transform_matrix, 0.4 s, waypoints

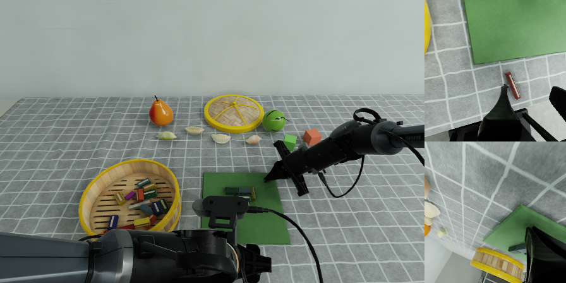R 381 -130 19, 10 60 -79, -89 -30 -34, 0. L 167 -12 54, 31 -23 -92, -18 -97 18, 59. Camera 4 27 507, 73 -1 -68, -1 -100 0
right matrix: 0.442 -0.892 0.097 0.381 -0.740 -0.301 0.601 -0.130 -0.507 -0.337 -0.793 0.019; gripper: 0.000
left matrix: 0.934 -0.180 0.310 0.167 -0.111 -0.967 -0.228 -0.012 0.341 0.178 -0.923 0.054; gripper: 0.059

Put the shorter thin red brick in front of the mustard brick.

right matrix: 0.442 -0.892 0.097 0.381 -0.740 -0.302 0.601 -0.130 -0.507 -0.337 -0.794 0.019
left matrix: 0.910 0.251 0.329 0.166 0.237 -0.968 0.082 -0.015 0.339 0.004 -0.941 0.055; gripper: 0.060
